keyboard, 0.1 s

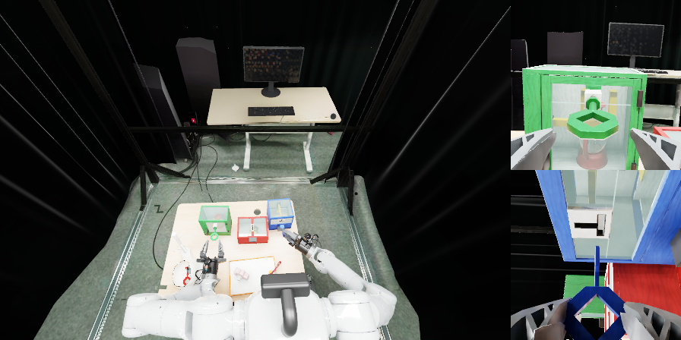R 150 1154 485, -79 0 62, 0 100 0, 40. L -234 1109 420, 0 -2 100, 100 -4 0, 56. Camera 1274, -1 77 64, 100 1 0

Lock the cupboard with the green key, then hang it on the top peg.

R> x40 L> f1 w4
